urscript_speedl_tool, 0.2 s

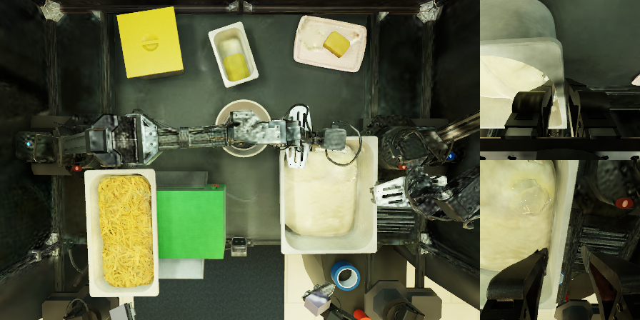R 366 653 -96, 4 100 2, 99 -4 16, 38. L 187 738 21, 50 87 -4, 5 1 100, 10. Camera 871, 0 100 -5, 100 0 0

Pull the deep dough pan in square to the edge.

speedl(in_tool([0.116, 0.006, -0.036, 0.02, 0.02, -0.22]), a=5) # right
rq_move(102) # right
speedl(in_tool([-0.002, -0.013, -0.002, 0.03, 0.00, -0.01]), a=5) # left
rq_move(255) # left
